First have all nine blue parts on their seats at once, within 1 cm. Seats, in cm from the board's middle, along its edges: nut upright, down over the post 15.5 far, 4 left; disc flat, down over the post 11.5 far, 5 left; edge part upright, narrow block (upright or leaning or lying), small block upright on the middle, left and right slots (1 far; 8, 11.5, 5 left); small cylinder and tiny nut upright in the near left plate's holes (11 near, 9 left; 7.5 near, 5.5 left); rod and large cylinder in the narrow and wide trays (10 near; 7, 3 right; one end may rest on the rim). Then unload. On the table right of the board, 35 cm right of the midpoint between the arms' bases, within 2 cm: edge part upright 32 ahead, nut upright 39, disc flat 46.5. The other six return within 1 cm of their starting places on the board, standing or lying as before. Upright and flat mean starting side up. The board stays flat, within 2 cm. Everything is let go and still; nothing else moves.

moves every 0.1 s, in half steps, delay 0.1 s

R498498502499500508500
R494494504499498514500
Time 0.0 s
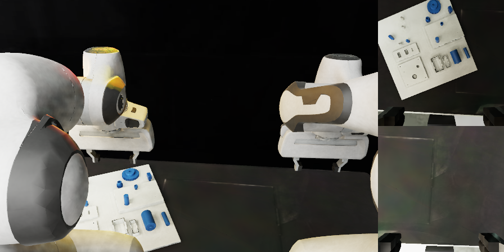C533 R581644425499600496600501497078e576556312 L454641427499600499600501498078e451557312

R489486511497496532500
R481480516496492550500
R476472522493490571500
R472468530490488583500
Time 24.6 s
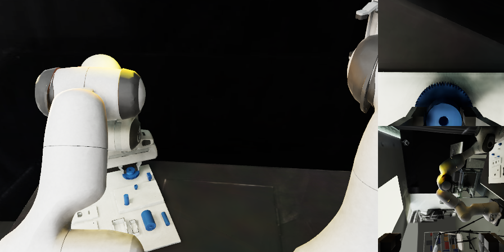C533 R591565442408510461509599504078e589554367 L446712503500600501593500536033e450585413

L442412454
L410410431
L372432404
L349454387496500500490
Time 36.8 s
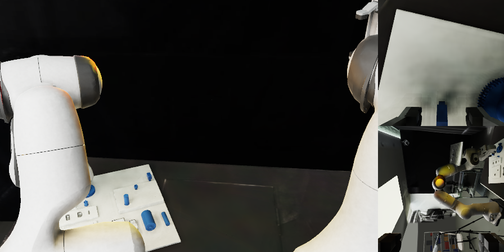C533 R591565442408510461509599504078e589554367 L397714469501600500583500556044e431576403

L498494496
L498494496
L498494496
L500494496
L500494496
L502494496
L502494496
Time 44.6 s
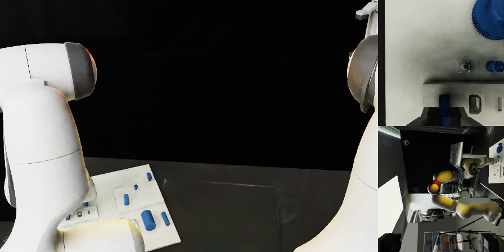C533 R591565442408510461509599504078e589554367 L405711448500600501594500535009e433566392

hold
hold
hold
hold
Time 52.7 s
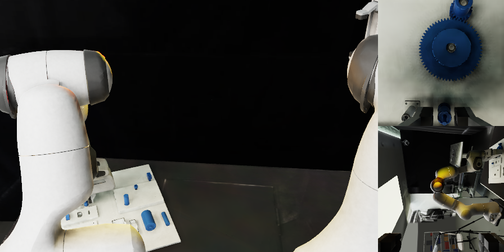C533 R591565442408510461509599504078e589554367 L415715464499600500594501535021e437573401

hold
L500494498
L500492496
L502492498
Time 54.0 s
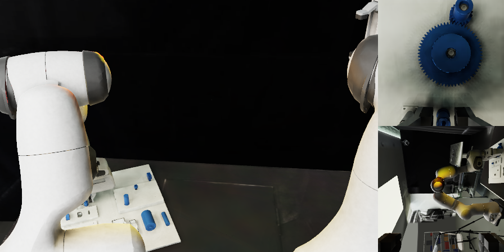C533 R591565442408510461509599504078e589554367 L415715465500600501593500536021e437573401

L502500494
hold
hold
hold
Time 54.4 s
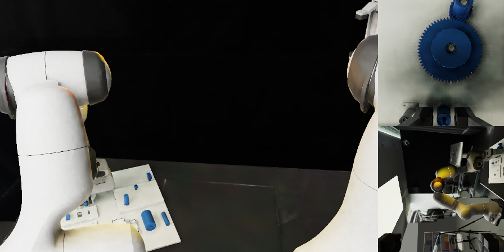C533 R591565442408510461509599504078e589554367 L415715465500600500593500536021e437573401

hold
L500500500500500500492
L500500500500500500492
L500500500500500500489
L500500500500500500491
L500500500500500500491
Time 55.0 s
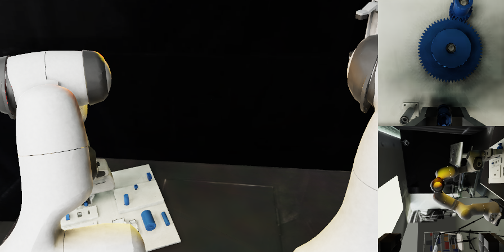C533 R591565442408510461509599504078e589554367 L415715464500600500593500536012e437573401

L500500500500500500495
L500500500500500500495
L500480500500500500495
L500460500
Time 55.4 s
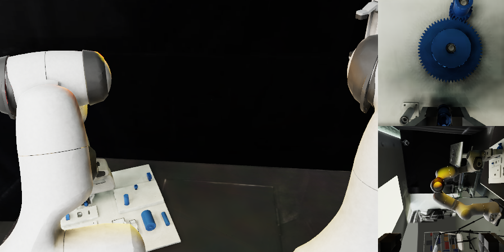C533 R591565442408510461509599504078e589554367 L415715465500600500593500536012e437572401

L503446492
L509440483
L519450458
L529466438
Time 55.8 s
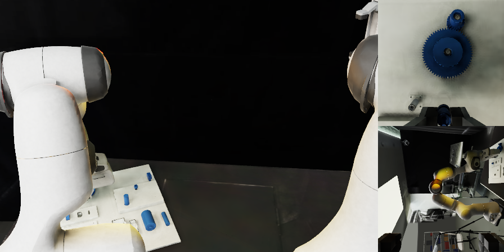C533 R591565442408510461509599504078e589554367 L416709464500600501593500536012e438569397

L531492437
L528510446
L518518469
L509520487
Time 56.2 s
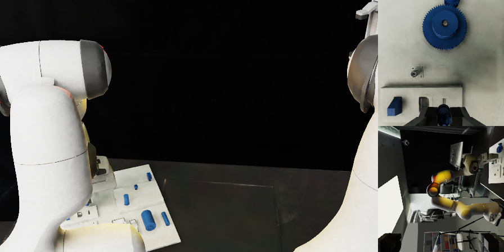C533 R591565442408510461509599504078e589554367 L419707455501600499594500535012e440564392

L504518500
L503520508
L501524510
L501528510
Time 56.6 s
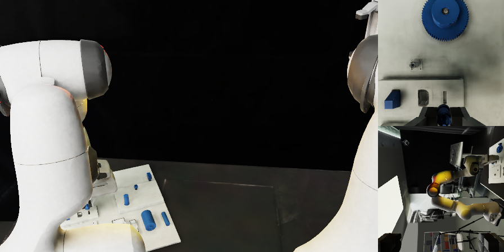C533 R591565442408510461509599504078e589554367 L420708453501600499594500535012e440564392

L501530510
L501532510
L501532512
L501530512
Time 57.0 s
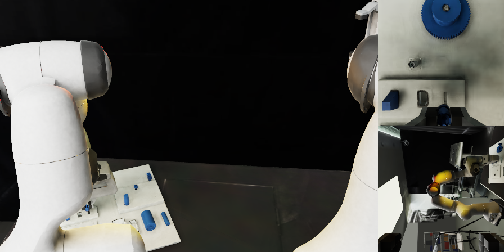C533 R591565442408510461509599504078e589554367 L420709453500600500594500535012e439565392

L501528514
L501528514
L501526516
L501526516
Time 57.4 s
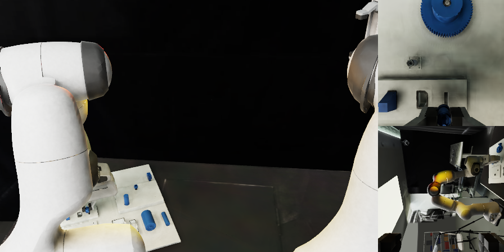C533 R591565442408510461509599504078e589554367 L420710453500600499594500535012e439566393

L501524516
L501522516
L501520518
L499520518
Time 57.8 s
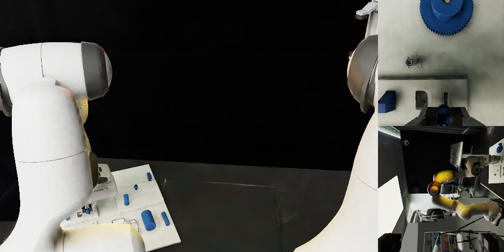C533 R591565442408510461509599504078e589554367 L420711453500600500594500535012e439566394

L499518516
L499516514
L501510510
L502504504
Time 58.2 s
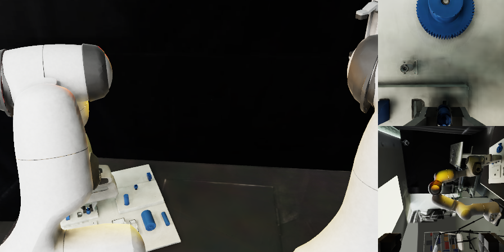C533 R591565442408510461509599504078e589554367 L420713454500600500594500535012e439568396

L502504500
L502504500
L502504500
L502504500
hold
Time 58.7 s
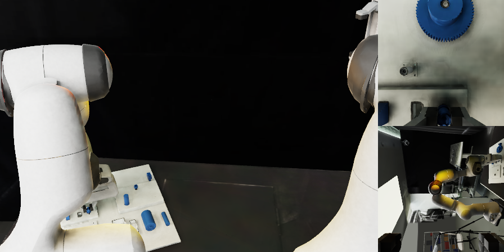C533 R591565442408510461509599504078e589554367 L420713455500600501594500535012e439568396

hold
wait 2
L502504498
hold
L502504498500500500528
